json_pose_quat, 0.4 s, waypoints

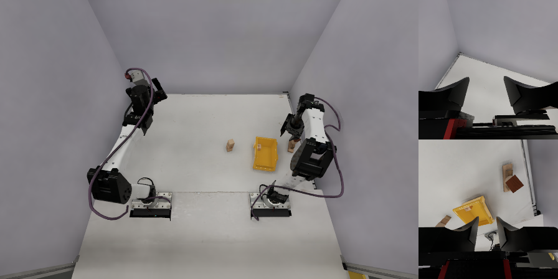R 304 -402 158, 20 -8 -98, -50 -86 -3, 47. L 439 287 341, 96 19 -19, 23 -94 24, 92. Camera -170 12 967, 49 0 -87, 0 -100 0
{"right": {"position": [0.304, -0.402, 0.158], "rotation": [0.013, 0.960, -0.261, 0.106], "gripper": 0.047}, "left": {"position": [0.439, 0.287, 0.341], "rotation": [0.017, 0.754, 0.166, 0.635], "gripper": 0.092}}

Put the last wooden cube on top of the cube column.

{"right": {"position": [0.296, -0.348, 0.144], "rotation": [-0.014, 0.851, -0.515, 0.106], "gripper": 0.048}}
